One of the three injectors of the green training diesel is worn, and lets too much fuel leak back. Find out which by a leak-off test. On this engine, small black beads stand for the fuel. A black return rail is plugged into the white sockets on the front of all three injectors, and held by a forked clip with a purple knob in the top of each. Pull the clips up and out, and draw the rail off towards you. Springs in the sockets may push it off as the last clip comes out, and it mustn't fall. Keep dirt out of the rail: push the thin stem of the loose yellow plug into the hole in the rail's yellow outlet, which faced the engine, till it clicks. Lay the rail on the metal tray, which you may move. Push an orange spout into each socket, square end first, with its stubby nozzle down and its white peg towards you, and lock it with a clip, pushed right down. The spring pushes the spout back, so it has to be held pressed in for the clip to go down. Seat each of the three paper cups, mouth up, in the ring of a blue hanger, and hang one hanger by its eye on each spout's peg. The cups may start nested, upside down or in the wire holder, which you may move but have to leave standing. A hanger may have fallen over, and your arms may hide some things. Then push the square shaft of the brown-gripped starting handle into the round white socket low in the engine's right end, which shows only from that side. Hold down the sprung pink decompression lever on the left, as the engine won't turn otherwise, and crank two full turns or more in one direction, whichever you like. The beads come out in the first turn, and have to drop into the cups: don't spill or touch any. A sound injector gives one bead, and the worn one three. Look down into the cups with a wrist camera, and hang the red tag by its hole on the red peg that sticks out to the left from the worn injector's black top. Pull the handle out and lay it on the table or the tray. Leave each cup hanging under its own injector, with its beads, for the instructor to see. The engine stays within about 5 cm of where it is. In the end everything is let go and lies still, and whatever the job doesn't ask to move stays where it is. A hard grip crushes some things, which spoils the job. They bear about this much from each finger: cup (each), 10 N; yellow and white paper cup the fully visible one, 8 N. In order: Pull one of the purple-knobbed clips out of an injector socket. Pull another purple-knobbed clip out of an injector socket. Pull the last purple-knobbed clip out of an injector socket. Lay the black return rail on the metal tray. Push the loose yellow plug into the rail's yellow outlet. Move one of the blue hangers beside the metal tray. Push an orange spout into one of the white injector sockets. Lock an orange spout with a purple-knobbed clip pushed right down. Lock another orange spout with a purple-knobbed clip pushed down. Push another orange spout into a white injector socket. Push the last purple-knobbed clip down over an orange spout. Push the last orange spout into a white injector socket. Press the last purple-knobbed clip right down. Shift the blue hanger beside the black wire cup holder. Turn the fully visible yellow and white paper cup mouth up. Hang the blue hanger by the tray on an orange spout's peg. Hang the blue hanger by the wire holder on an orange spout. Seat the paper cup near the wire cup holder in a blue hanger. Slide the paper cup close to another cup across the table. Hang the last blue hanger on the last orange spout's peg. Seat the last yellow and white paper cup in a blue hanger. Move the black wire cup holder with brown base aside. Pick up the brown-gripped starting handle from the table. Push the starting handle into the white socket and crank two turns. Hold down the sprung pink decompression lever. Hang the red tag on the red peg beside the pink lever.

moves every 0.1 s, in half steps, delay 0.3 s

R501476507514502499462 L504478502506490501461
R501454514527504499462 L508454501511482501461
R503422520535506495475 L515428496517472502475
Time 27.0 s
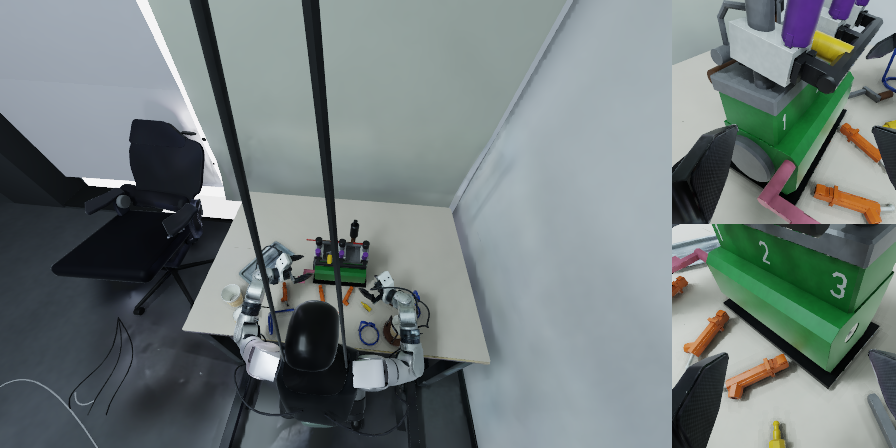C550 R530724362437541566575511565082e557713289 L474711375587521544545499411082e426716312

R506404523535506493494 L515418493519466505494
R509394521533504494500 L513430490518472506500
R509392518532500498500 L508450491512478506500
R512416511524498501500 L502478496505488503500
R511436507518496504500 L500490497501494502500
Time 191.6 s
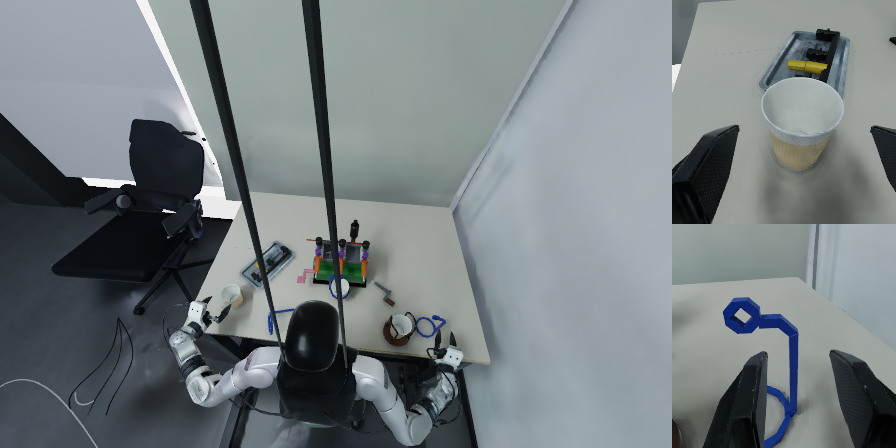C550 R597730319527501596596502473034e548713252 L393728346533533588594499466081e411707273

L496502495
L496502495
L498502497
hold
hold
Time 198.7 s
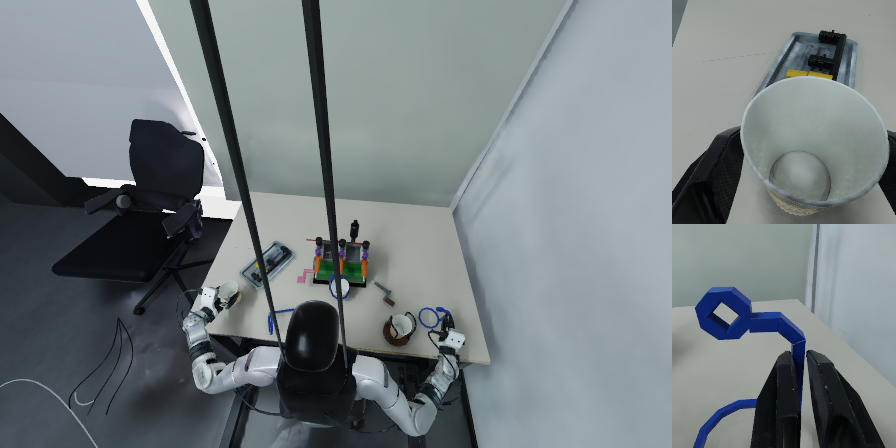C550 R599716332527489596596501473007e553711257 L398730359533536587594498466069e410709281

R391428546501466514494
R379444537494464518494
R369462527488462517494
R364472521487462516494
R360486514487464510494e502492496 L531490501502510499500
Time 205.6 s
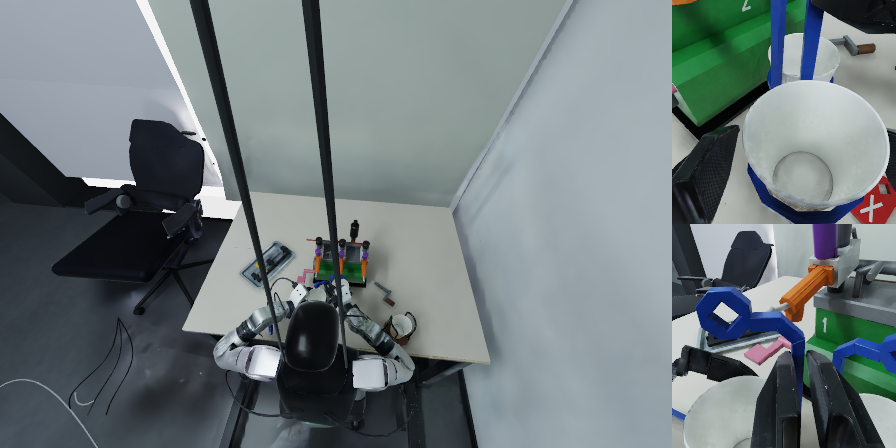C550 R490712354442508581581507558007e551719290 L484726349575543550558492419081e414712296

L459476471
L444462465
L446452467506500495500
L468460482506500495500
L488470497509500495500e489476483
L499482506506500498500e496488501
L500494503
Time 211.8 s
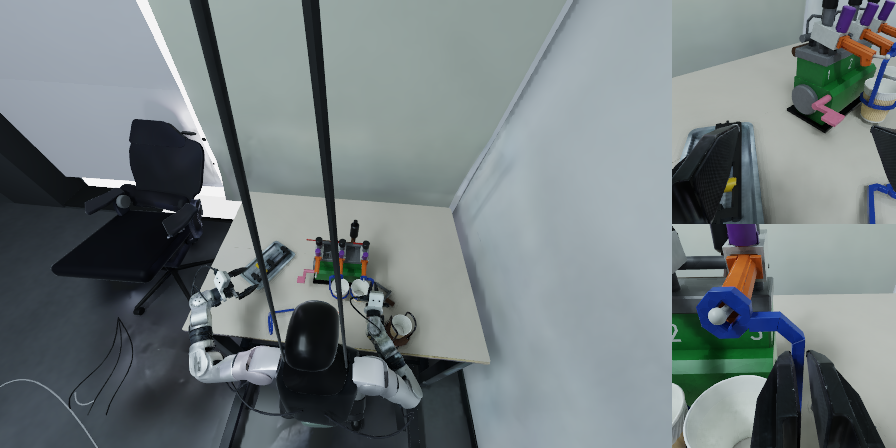C550 R535718359509503600600500491007e553718273 L425704359576515563564498423081e407701287

hold
hold
hold
hold
hold
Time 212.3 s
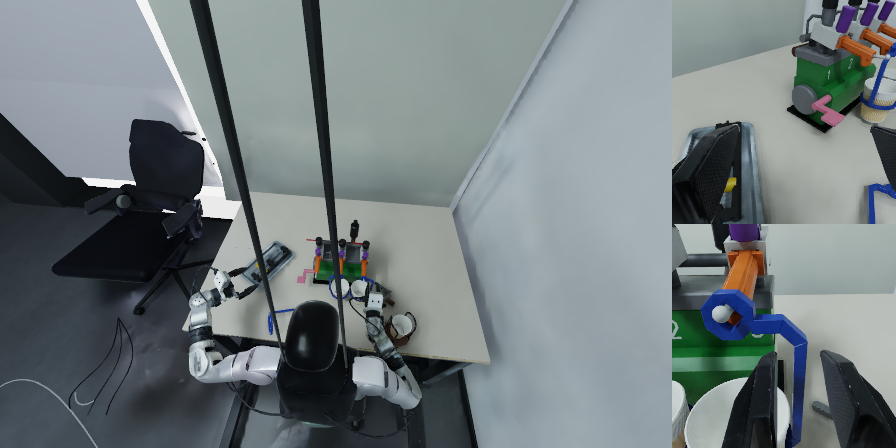C550 R535718359509502600600500491024e552719272 L425704359576515563564498423081e407701287

hold
R499500476
R497500454
R495488443497486492500
R496474447494472487500
R505468458487454477500
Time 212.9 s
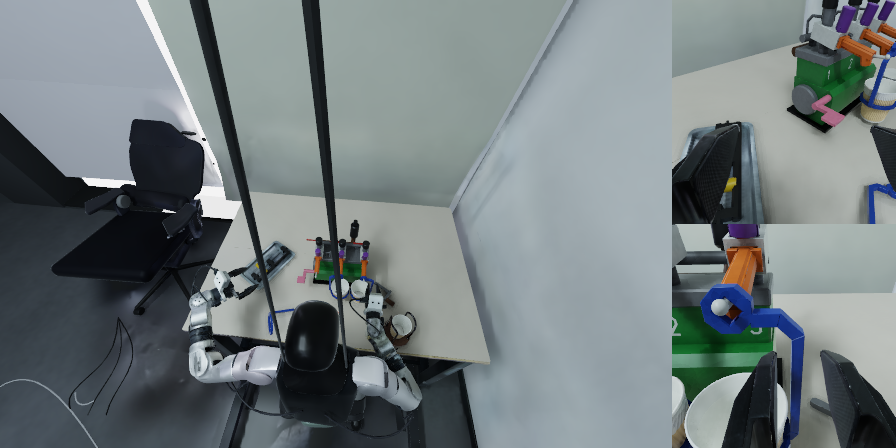C550 R535720355509504600600500491024e554715269 L425704359576515563564498423081e407701287

R510464467483444472500
R516462475484442467500
R522460480485444466500
R531466481485448461540
R534470478482448458540
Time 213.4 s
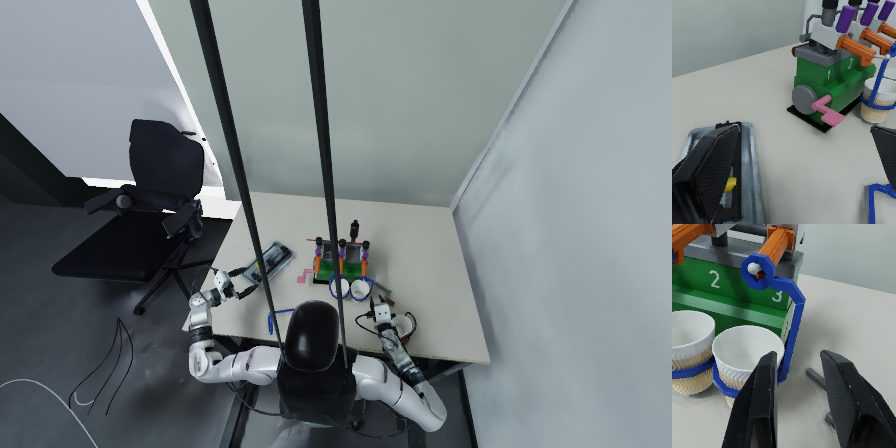C550 R536718345482516597596483521024e561700260 L425704359576515563564498423081e407701287

R538472480482448455540
R542476479481450454526
R547486476479450451514
R552490472476452447505
R554496472473452447500
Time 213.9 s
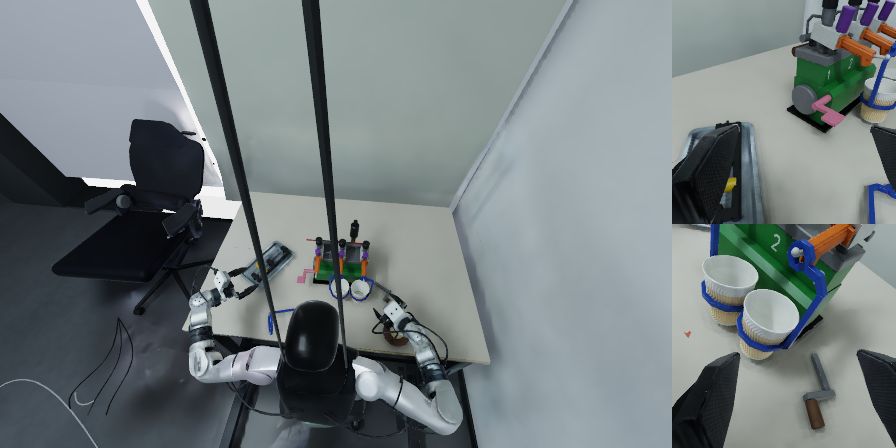C550 R541714338452541577570466562073e564683259 L425704359576515563564498423081e407701287

R558500470472452448500
R560506470467454449500
R562510469463454450500
R563522470457458452500
R566532473454462455500
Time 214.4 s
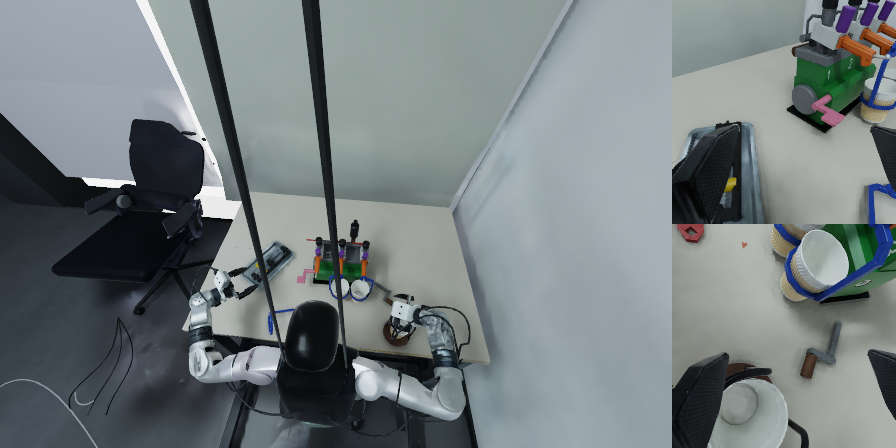C550 R551715330450578538519467592082e565676268 L425704359576515563564498423081e407701287

R555532479461474464500
R544526485469484474500
R528512493486496488500
R515502503496500495500
R508496507
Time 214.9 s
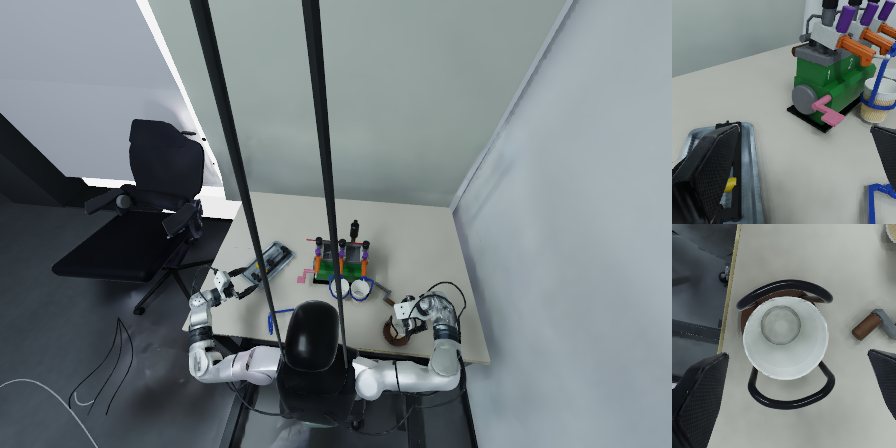C550 R561721324471596500485496599082e564670280 L425704359576515563564498423081e407701287

R505494506503506500500
R503494508504506502500
R503494508504506502500
R502494509
R501496507
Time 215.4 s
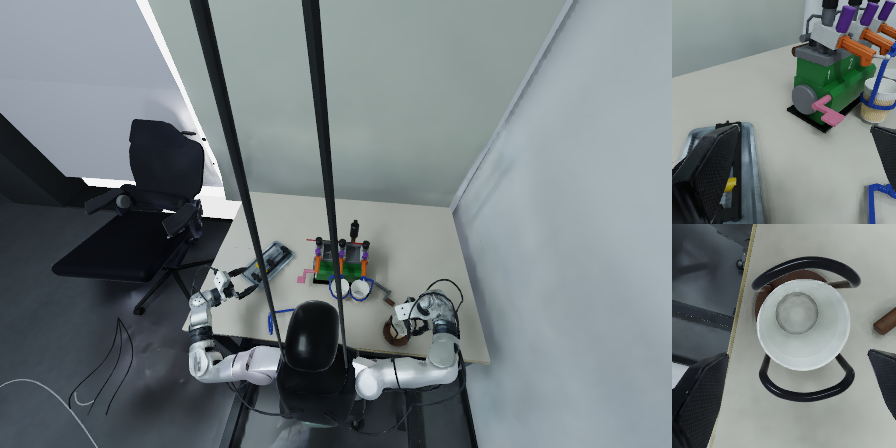C550 R563722323475597493483502598082e564669282 L425704359576515563564498423081e407701287

R499496506
hold
hold
hold
hold
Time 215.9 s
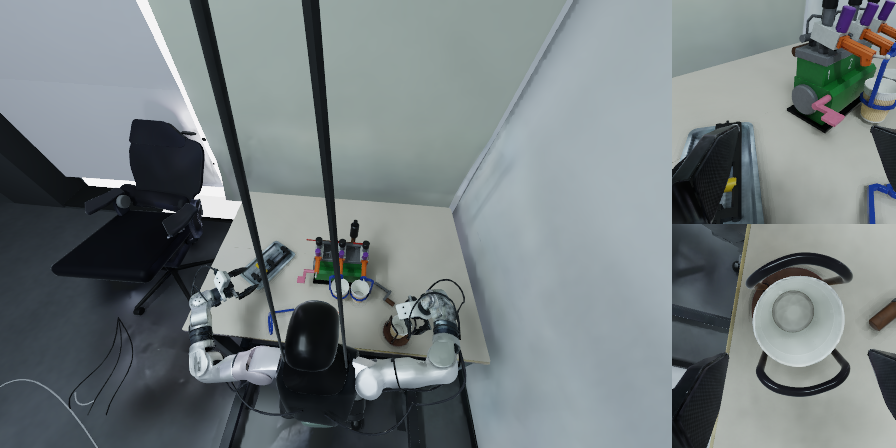C550 R564722324474596495485501599082e563669283 L425704359576515563564498423081e407701287

R494520502499496498500
R488540504499494498500
R484554500497492500500
R486554496498494501500
R488552494
R489550493
R494532492
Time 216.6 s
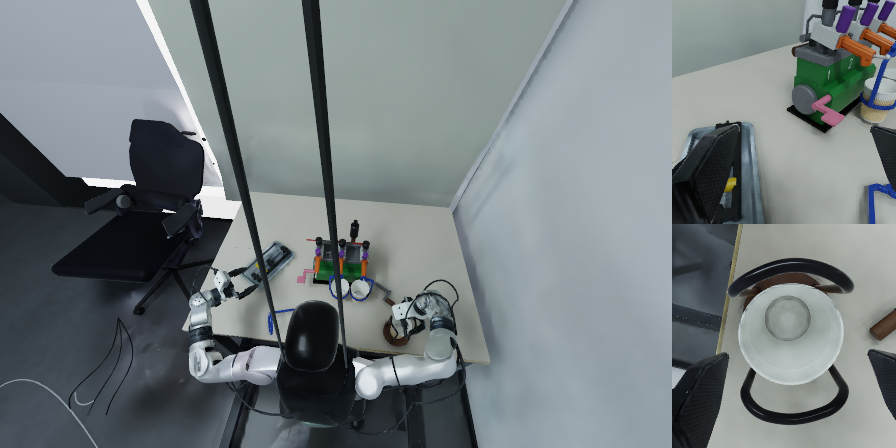C550 R561729325474597495482501598082e563668286 L425704359576515563564498423081e407701287

R497516492
R499506493
R501506492
R504504492499500498495
R504504492498500497495
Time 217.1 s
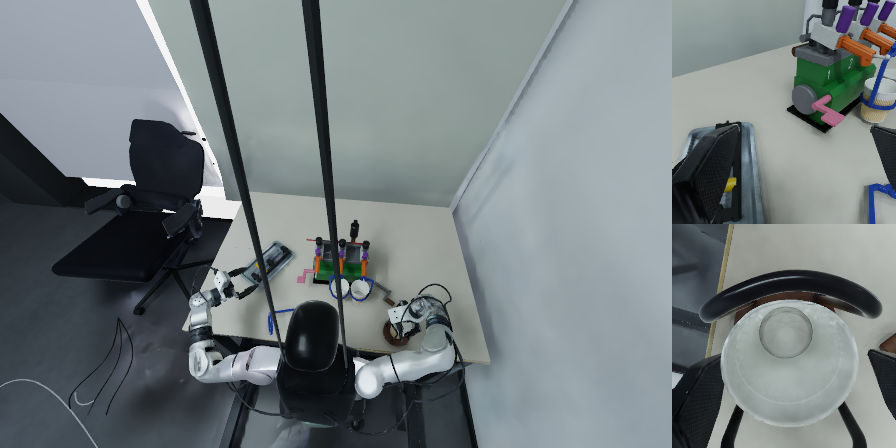C550 R560734325474596495481500598082e562669289 L425704359576515563564498423081e407701287

R501502494499500498495
R500502497499500498495
R502500499500500500495
R502500499500500500495
R501500502500500500495
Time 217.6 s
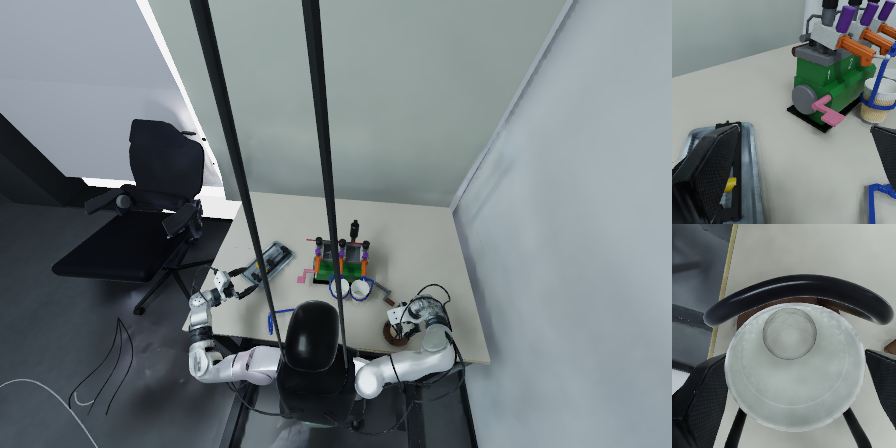C550 R560735325475597494480501598076e562669289 L425704359576515563564498423081e407701287

hold
hold
hold
hold
hold
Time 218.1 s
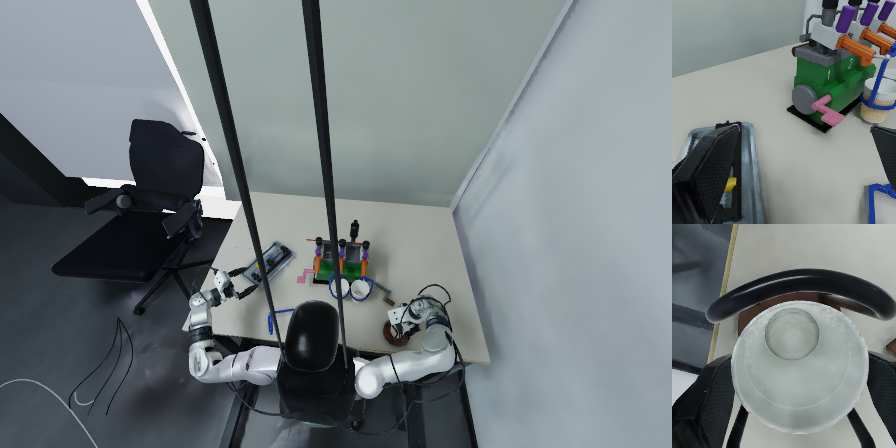C550 R560735324475597494481501598069e562669289 L425704359576515563564498423081e407701287

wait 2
R499472498
R500444500
R497426500
R498426497
R494450499
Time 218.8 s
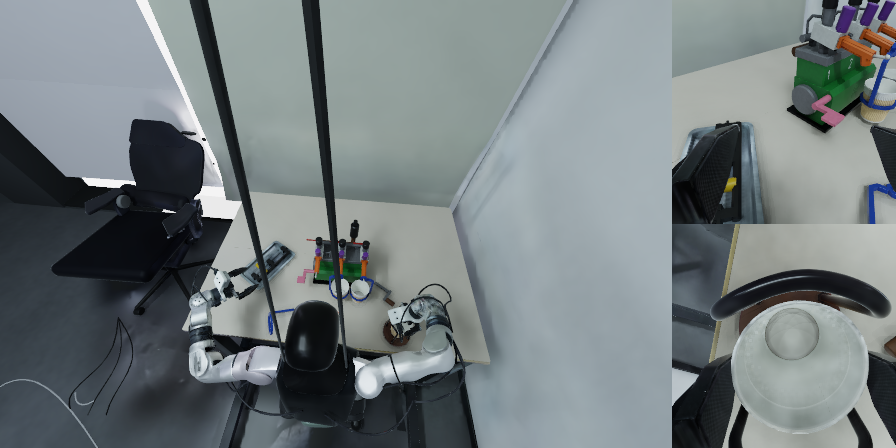C550 R560730325475597496482499598069e562669287 L425704359576515563564498423081e407701287

R496478498
R496496498
R497496502
R497496502
R497496502
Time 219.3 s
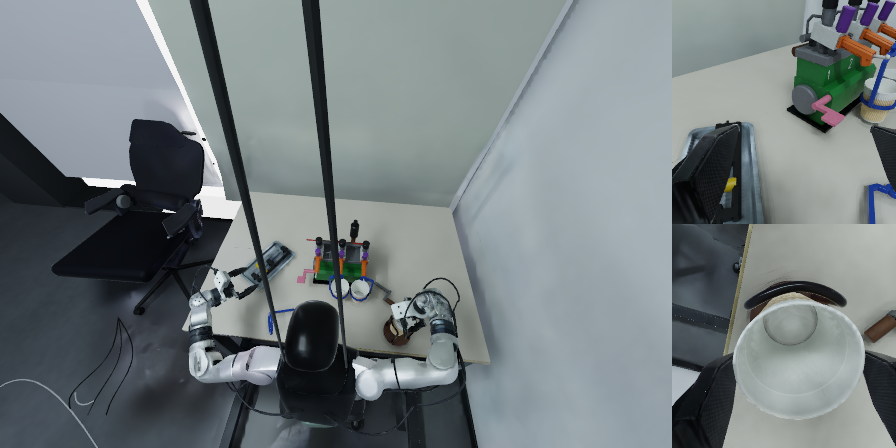C550 R560722324474597494482501598069e564668282 L425704359576515563564498423081e407701287

R497498502
hold
hold
hold
R503476500507506502500
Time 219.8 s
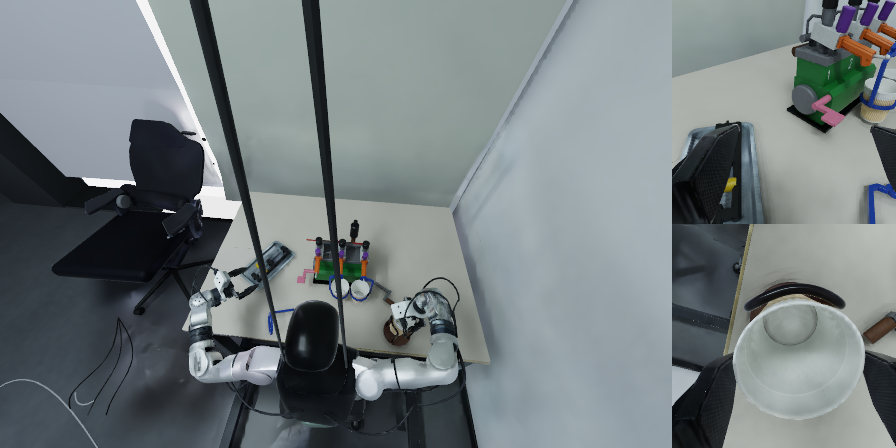C550 R560721324474597494482501598069e564669282 L425704359576515563564498423081e407701287

R506452501512514503500
R508442497515520503500
R509446493512520503500
R508452494514520504500
R506454501514520504500
R500456510519520505500
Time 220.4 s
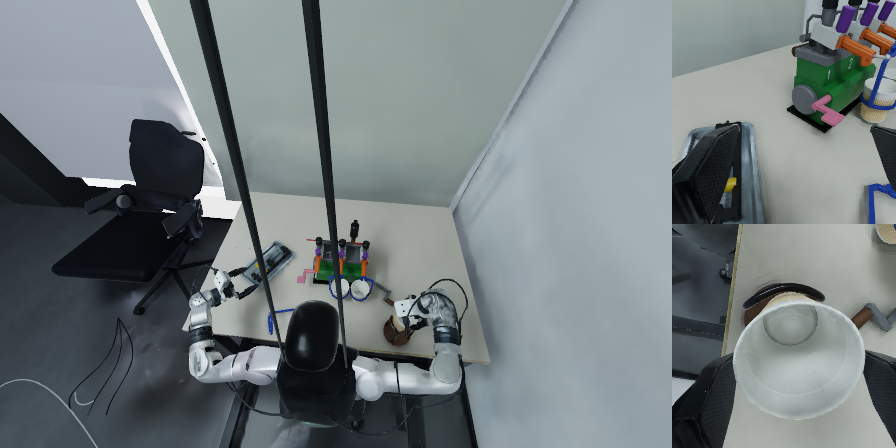C550 R561713324471596505492492599069e565671276 L425704359576515563564498423081e407701287

R497458515521518507500
R495470522519520508500
R494478528516520510500
R495488529513518510500
R495494527511514507500
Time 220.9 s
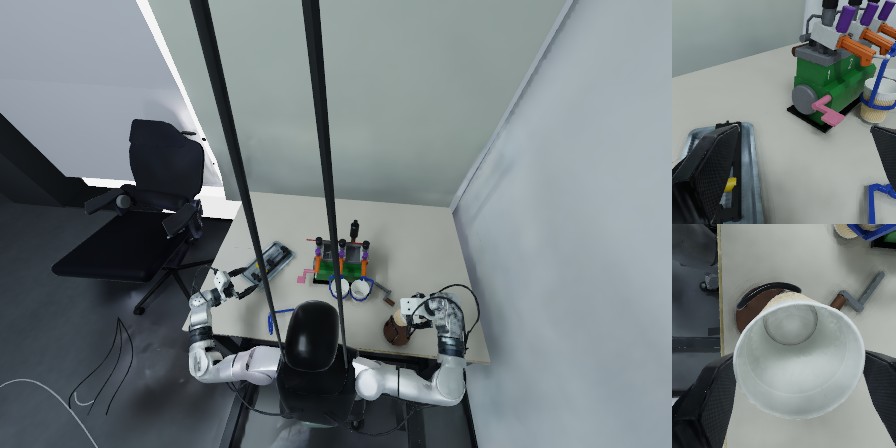C550 R562705325470594519506482598069e565672271 L425704359576515563564498423081e407701287

R494498531508512507500
R495500532507512505500
R512492521521520511500
R533482510537532514500
R564496500548534518500
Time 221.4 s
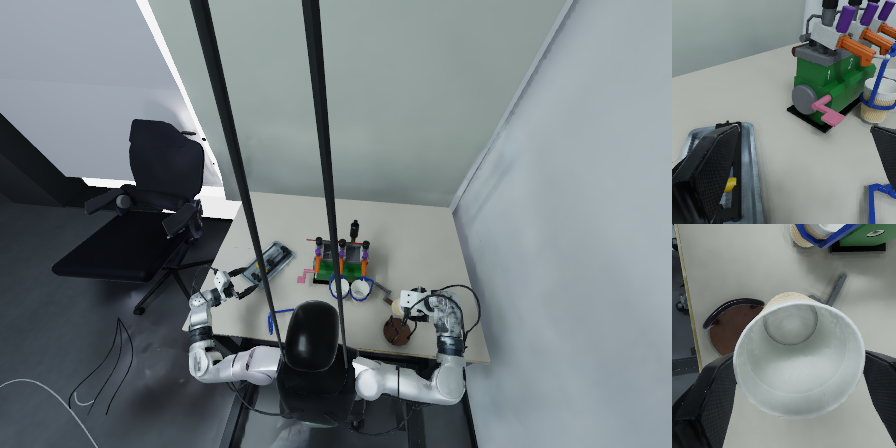C550 R560703332468589531518474595069e565672270 L425704359576515563564498423081e407701287

R581512502548530518500e496520457
R594542500534520514500e500510490
R593558498519514508500
R580562498505510503500
R569564491495512504500
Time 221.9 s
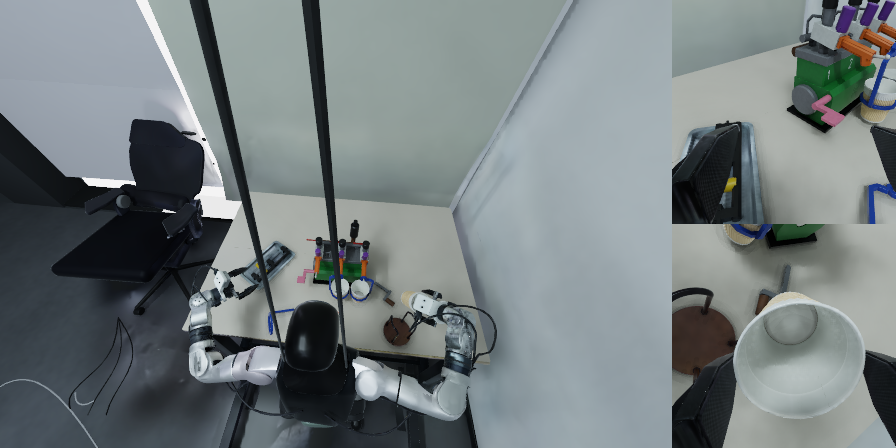C550 R572703333468573560541453578069e565676265 L425704359576515563564498423081e407701287

R567570485487522506500
R571578480478530507500
R565580476465544510500
R561590464448558515500
R543570464444566516500
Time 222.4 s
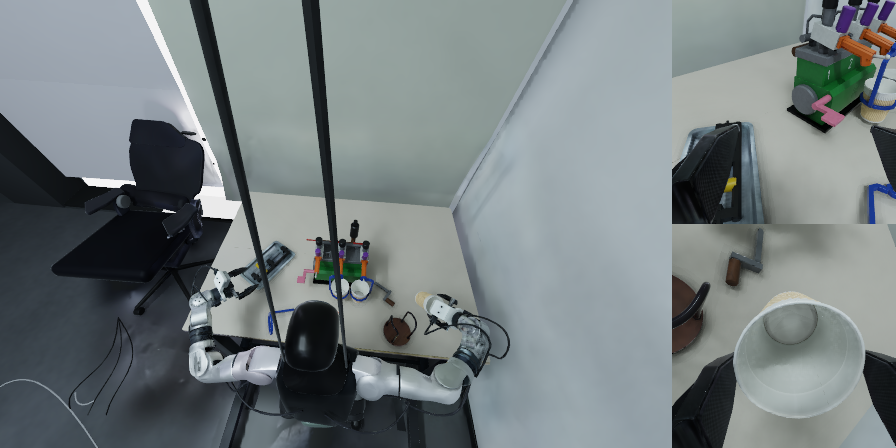C550 R588714336472567569552450570069e566677274 L425704359576515563564498423081e407701287

R525538483453564514500
R507524487457562514500
R500522487460560514500
R496520482457556511500
R497522480456554509500
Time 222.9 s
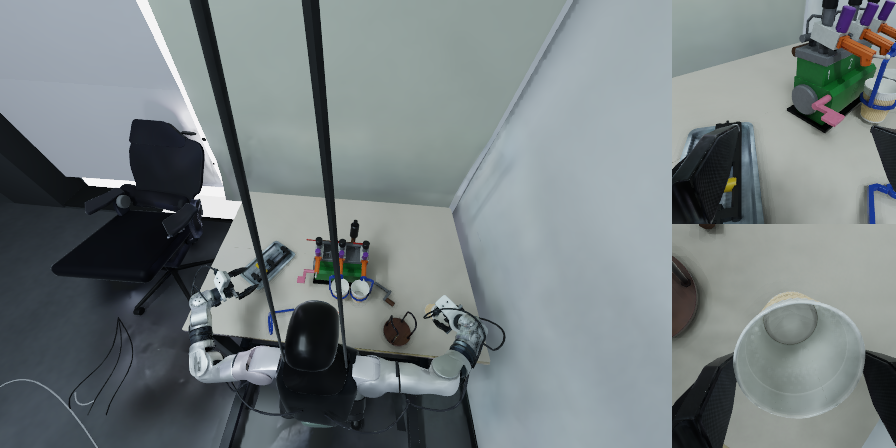C550 R595725332488584553580476554069e566678278 L425704359576515563564498423081e407701287

R497532464447554507500
R498532458443554502500
R502526460449546497500
R506522462458538495500
R511514469472522494500
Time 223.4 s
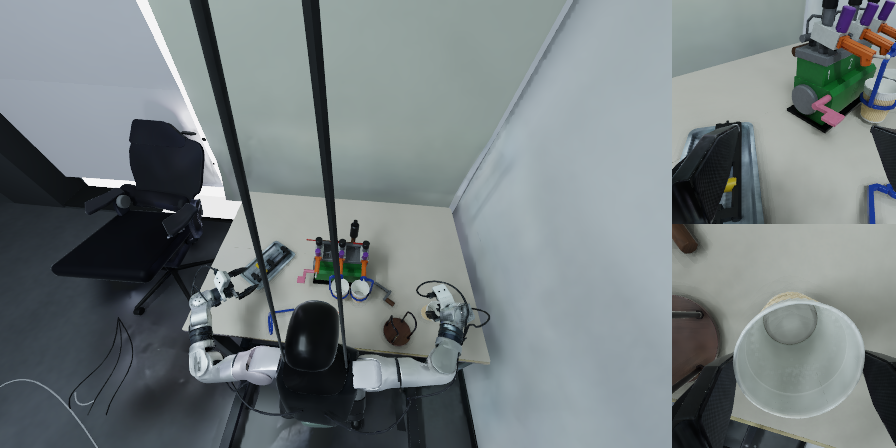C550 R591727333495594534597497524069e566680284 L425704359576515563564498423081e407701287

R513508477485512494500
R512502486493504495500
R508500491
R508500494
R508500494
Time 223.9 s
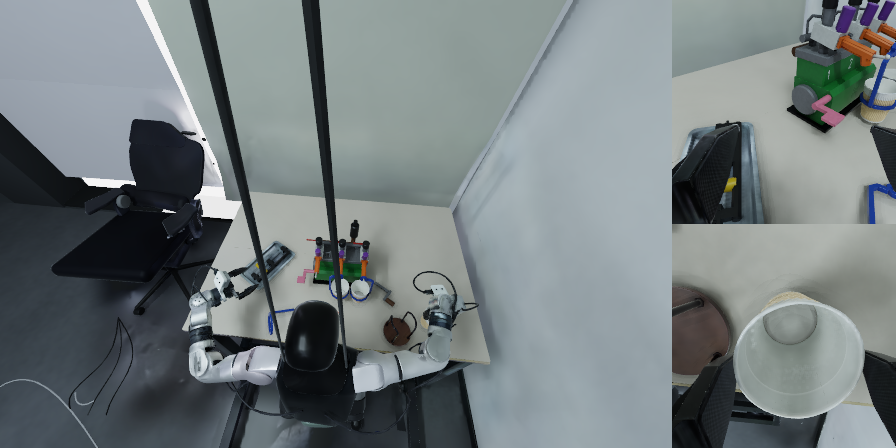C550 R590730330499599515600500506069e566682291 L425704359576515563564498423081e407701287

R508498497
R505498496
R503498498
hold
hold
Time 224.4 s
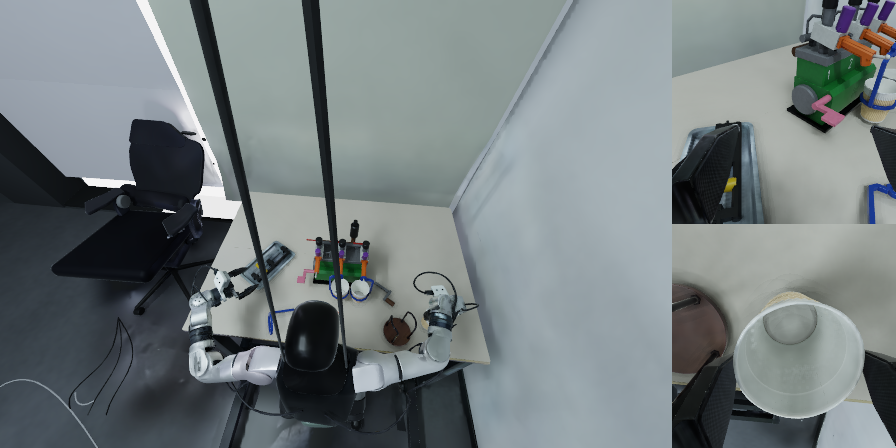C550 R591730329500599514600499505069e566683291 L425704359576515563564498423081e407701287

hold
R500512500
R500524500
R497532502
R493534508
R495520507
R495510507
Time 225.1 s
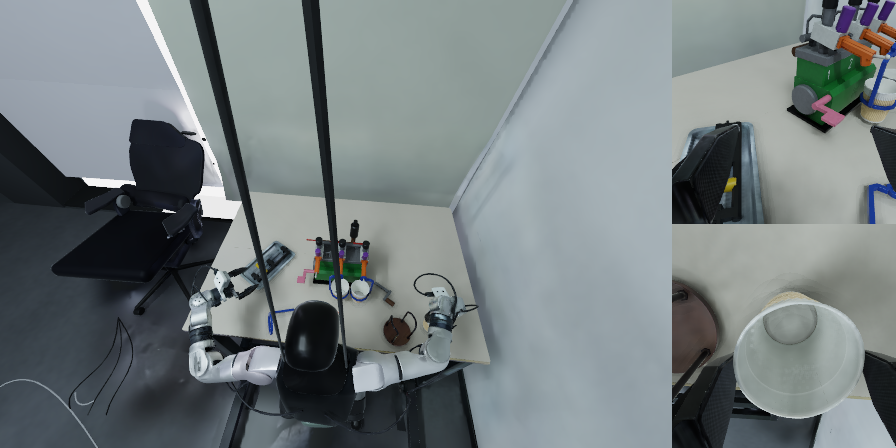C550 R592732328502599512600497505069e566683291 L425704359576515563564498423081e407701287

R495502504501500502514
R495502504500500503514
R495504504500500503509
R497504502
hold
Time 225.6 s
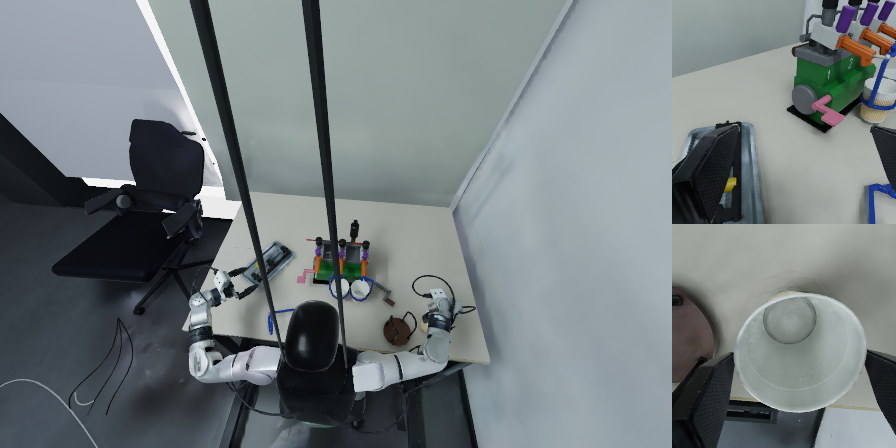C550 R591735328502599513600498505077e566685291 L425704359576515563564498423081e407701287

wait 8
R500480497 L530512496492502509495
R499460496 L562524494483504521495
R502452506514498502500 L598532489476506537495
R501458517524496504500 L615532488473508547495
R500472533544490511500 L622538483471510551495
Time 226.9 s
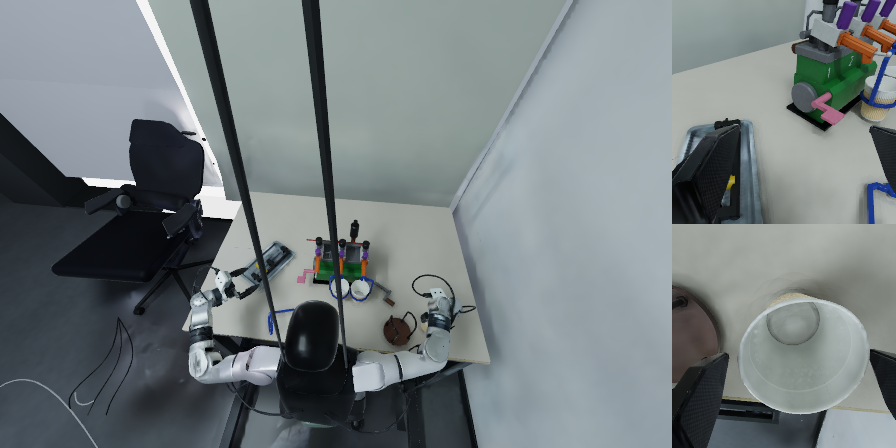C550 R591734329500599513600499505082e566685291 L427706359576519563564498423078e407700287

R500478546557486514500 L615546481469512550495
R505478542566484516500 L585550479471508541495
R508468542571482518500 L556552481474506531495
R516458520573488518500 L536554481475502523495
R518458504575492520500 L529554485477502523495e510524551
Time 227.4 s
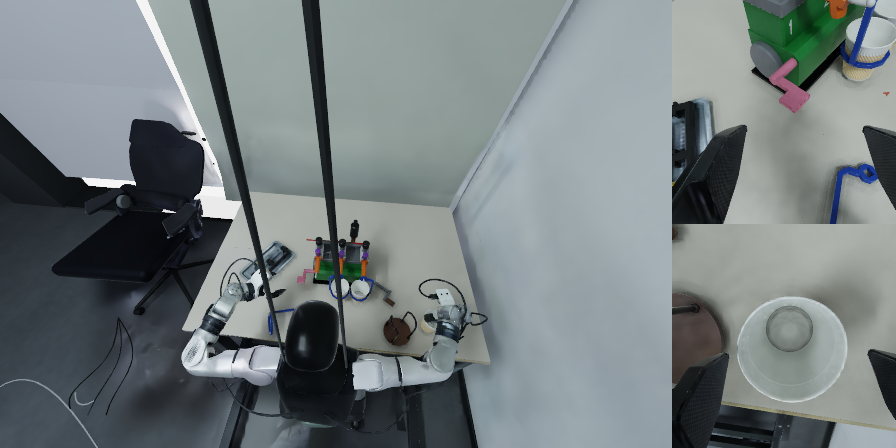C550 R592731330494595532599504509082e567683284 L452712357566556550556507418070e406688291

R515460478573504518500 L526590472465506536495
R512458470572512514500 L522602470464512551495
R498468458571512503500 L504614466461518564495
R483476460575508492500 L483620462460520572495
R480486465558502487500 L455604466464520574495
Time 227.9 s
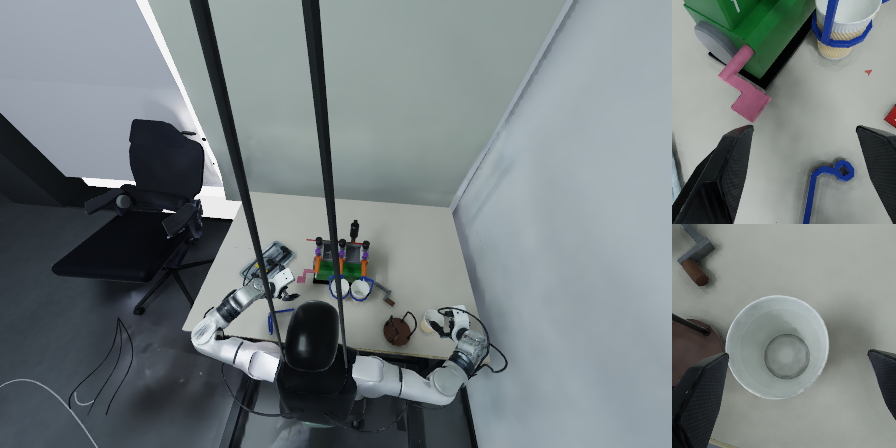C550 R596731325481570569598513514082e566689271 L465720354558573535547505412062e409686304

R481486479543496484500 L435590470467518574495
R489486493522492485500 L429562477474512561495
R495490497509496493500 L441540483482508548495
R502492499 L464520493490504526495
R502494496 L484508500497502512495
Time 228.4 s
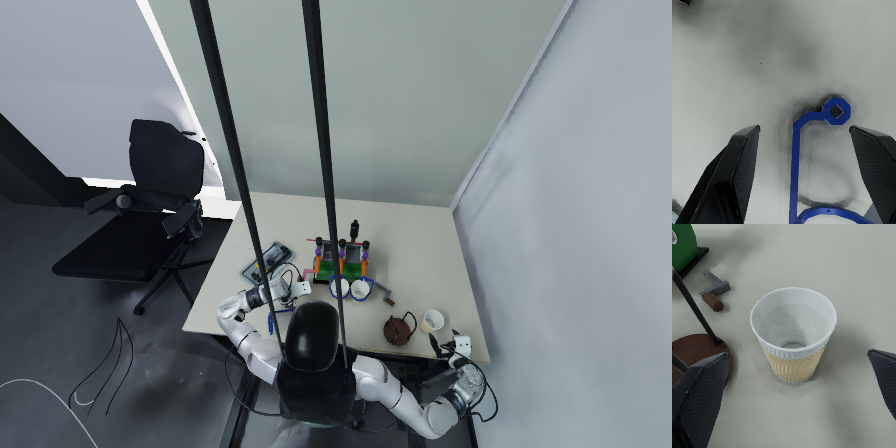C550 R592730317485535592599503514082e560699256 L460741345514599504527500404053e420689320

R502494496 L495502504501500504495
R502494496 L499498508504500502495
R502494499 L499498508504500502495
R501494502 L502498509504500502495
R501496502 L501498507503500500495
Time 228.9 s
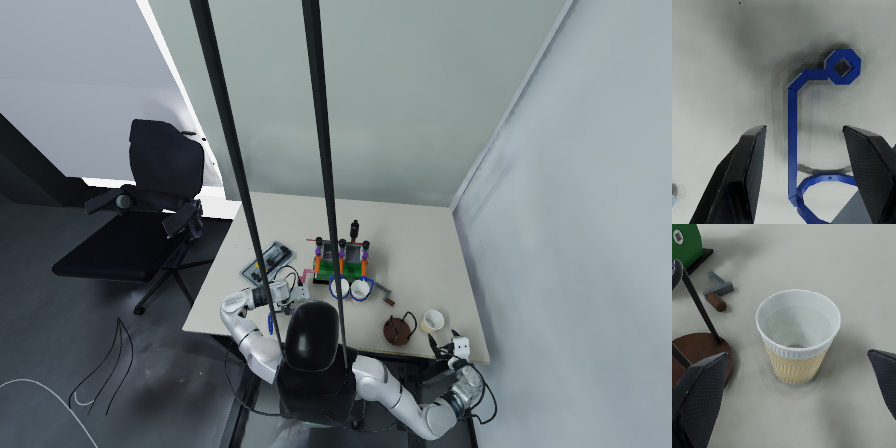C550 R592730317485535592599502515082e559700255 L455744343503600498526498404045e422687323

L499498506501500502495
L500498503500500500495
L500500500500500500495
L502502499500500500495
hold
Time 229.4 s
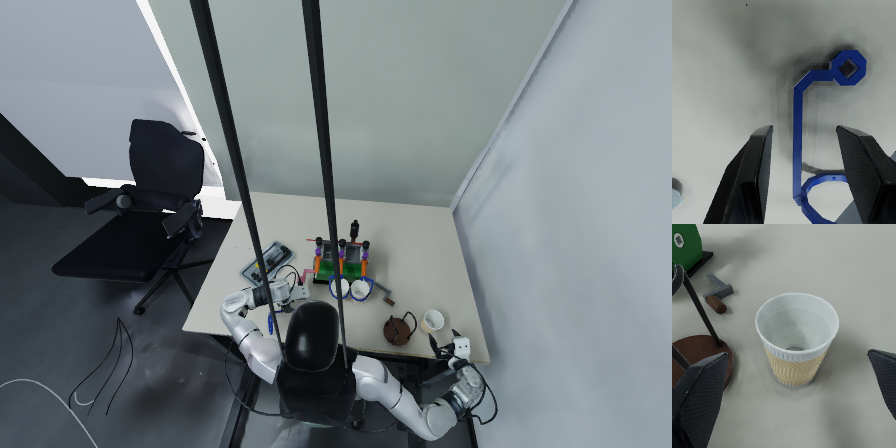C550 R592729317485534593599502515082e559700255 L455744344503600500526499403037e422687323

hold
hold
hold
hold
hold
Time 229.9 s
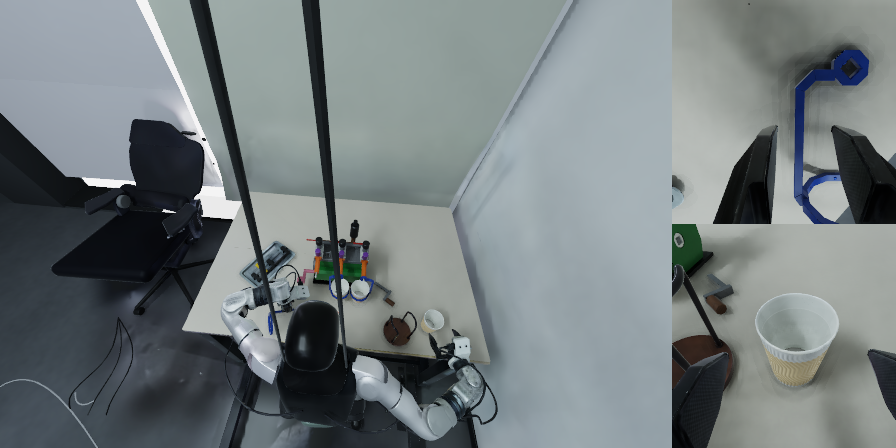C550 R592729317485534593599502515082e559700256 L455744345502600500526500403032e422687323

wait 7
R500510516 L500510503
R500520533 L500522503503502500500
R501530543499500498500 L501530504
R499534541 L499530508
R496534537 L500526510
R495530535 L498526507
R492530535 L499526506
R492530535 L499526506
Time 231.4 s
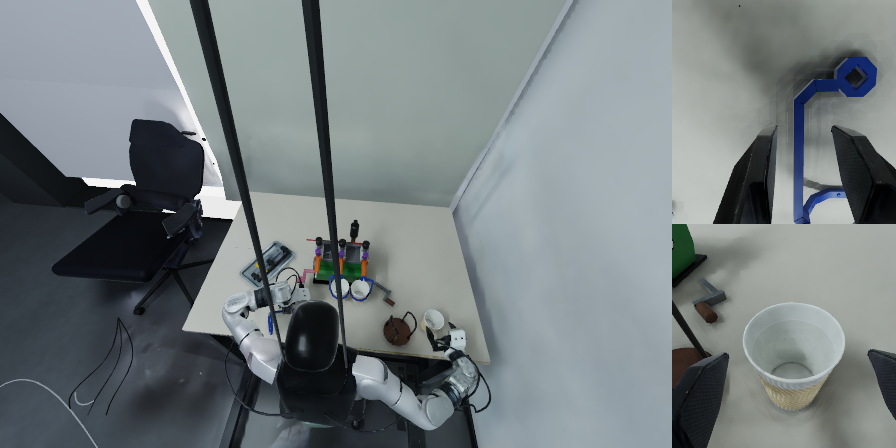C550 R592733325486533593599502515082e560703261 L456749344503600500525499403032e423690323

R493524521 L499516506
R496516508 L497508505e501492502
R496508501 L497502502e500490503
R495504504
R494502502499498498495 L498502497500500500467
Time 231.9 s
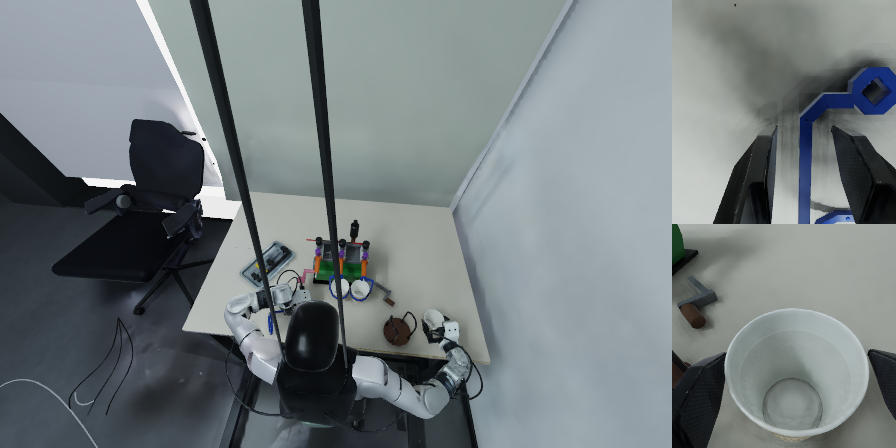C550 R592737331486534593599501515082e561706266 L456754345503600501525500403032e423693323

R494504502499498498495 L497500500501500502467
R494502502499498498495 L497500500501500502482
R498502501500498500495 L500500500500500500494
R497500502500498500495 L502500499500500500494
R500500500500500500495 L502500499500500500494
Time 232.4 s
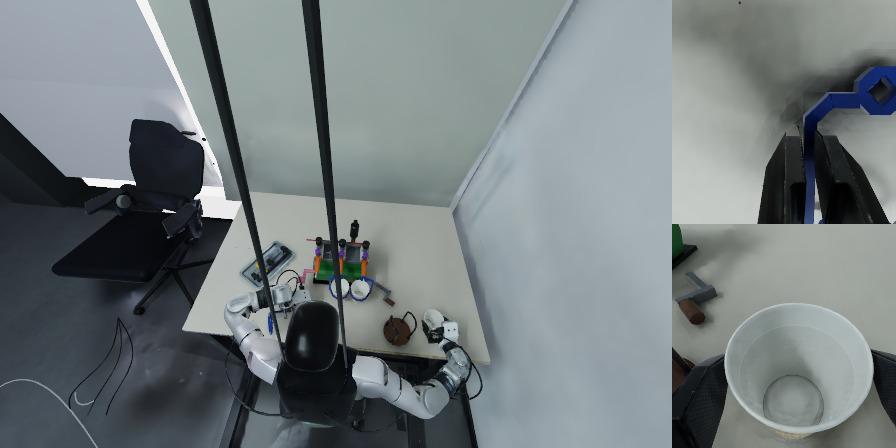C550 R591738331486536592599501515077e561706266 L455754346502600502526501403006e423692323

R502500499500500500495
R500500500
hold
hold
hold
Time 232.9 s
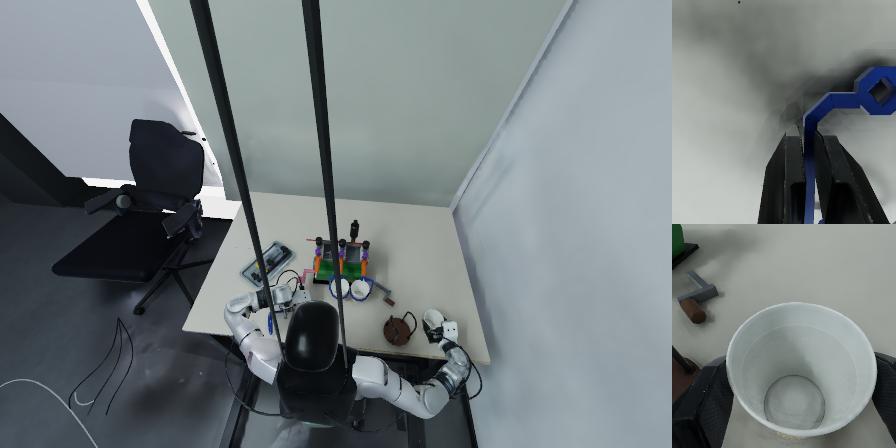C550 R591738332485535592599501515069e561706266 L455754346502600502526501403006e423692323

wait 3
R500484500 L500482500
R500470500 L500464500
R500454503 L498450501
R501448507 L498450501
R501462507 L499468498
R499478506 L499486498
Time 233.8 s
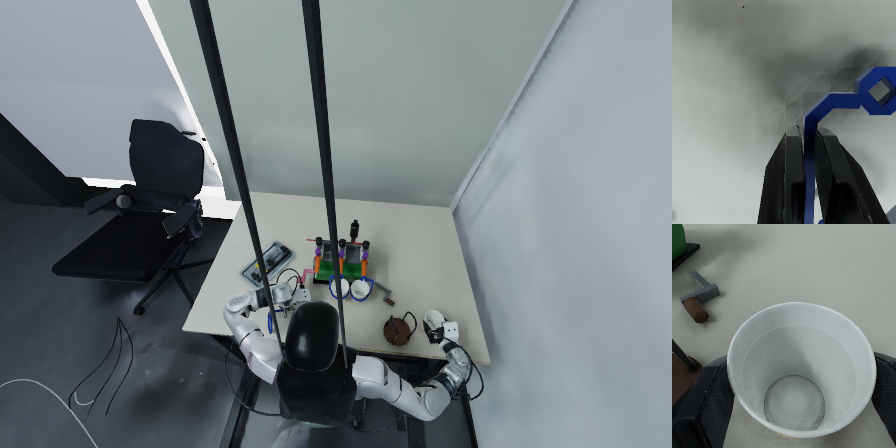C550 R591736331485536592599501516069e561705265 L456750346502600502525502403006e423690323

R501490504 L497496500
R502492503 L497498502
R504494502 L497498502
R503494500 L498498504
R503494500 L500498503
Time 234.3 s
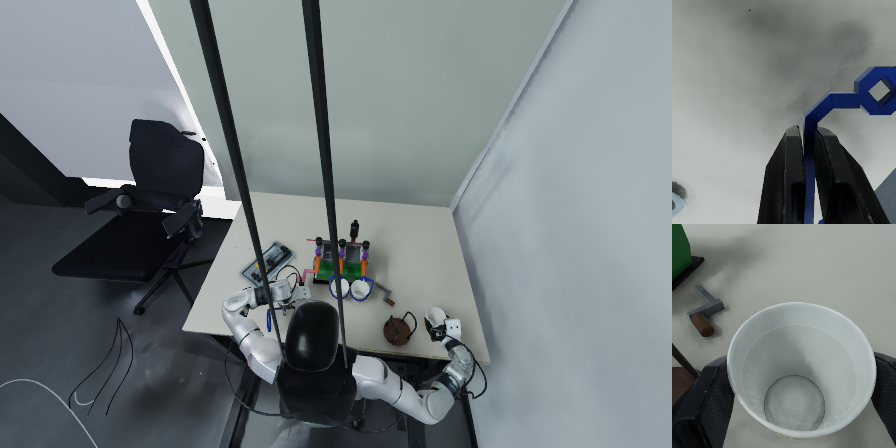C550 R591731331485536592599501516069e562702263 L456745345502600502525501403007e423687323

R501496502
hold
hold
hold
R487474523503492508500 L521484507509496483494
